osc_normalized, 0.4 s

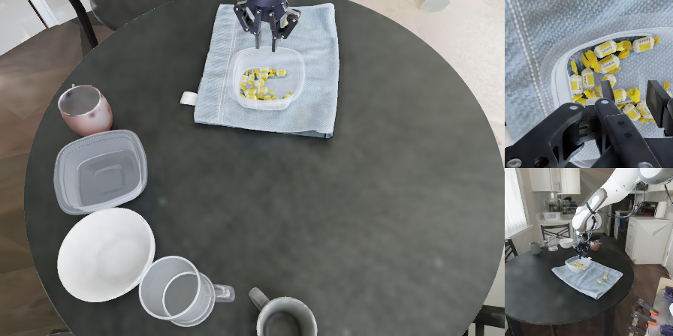R 641 -72 116, 3 1 -100, 32 95 2, 33. Camera 1219 -107 655, -45 0 -89, 1 100 0

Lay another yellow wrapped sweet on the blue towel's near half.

[0.054, -0.021, -0.001, -0.003, -0.005, -0.008, 0.25]
